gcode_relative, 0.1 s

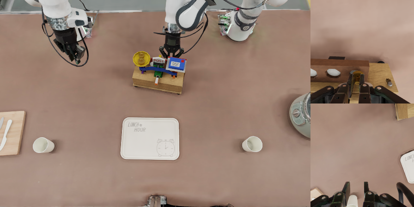R 406 -341 338, 24 -11 -96, 42 91 0, 25. L 286 82 117, 47 -4 -88, 10 99 1, 11. Camera 852 20 1050, -33 -2 -94, -1 100 -2

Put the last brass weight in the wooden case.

T1 G91 G1 X0.0 Y0.0 Z0.0 A0.0 B0.0 C0.0 S25.0
T2 G91 G1 X0.0 Y0.0 Z0.0 A0.0 B0.0 C0.0 S0.0
